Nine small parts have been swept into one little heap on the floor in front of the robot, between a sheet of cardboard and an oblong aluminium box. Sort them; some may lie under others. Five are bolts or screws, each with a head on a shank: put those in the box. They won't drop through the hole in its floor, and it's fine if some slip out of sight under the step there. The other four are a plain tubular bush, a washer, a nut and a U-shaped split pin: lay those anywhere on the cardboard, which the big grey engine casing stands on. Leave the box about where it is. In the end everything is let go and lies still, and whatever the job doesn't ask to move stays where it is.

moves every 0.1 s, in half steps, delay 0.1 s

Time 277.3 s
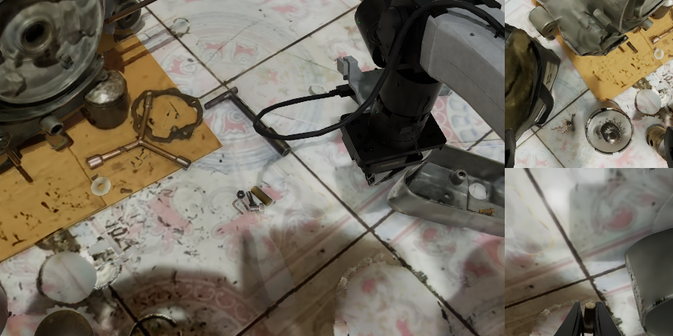C558 R550658345501600494596500528010 L417605320501590543600497503098

R595456499512526502500
R595458499512526502500
R595460499510524501500
R593462499510522499500
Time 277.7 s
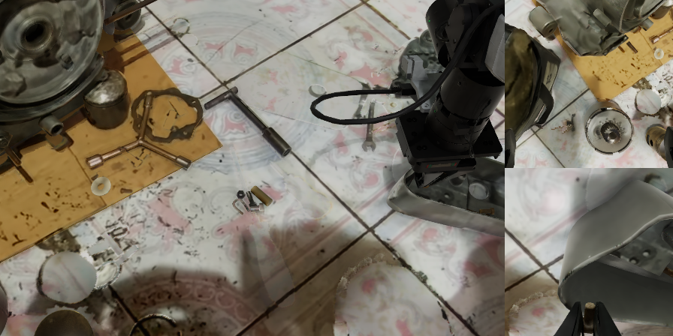C558 R565657345500600494599500512010 L417605320501590543600497503098

R593462499512522500500
R591474499512514500500
R589488497510506499500
R581496497510498499500
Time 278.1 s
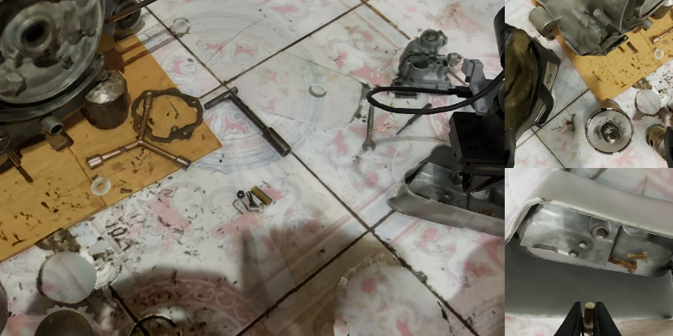C558 R579658344499600494600501500010 L417605320501590543600497503098

R557510500510496499500
R534522501508494499500
R520526499506494499500
R516522498
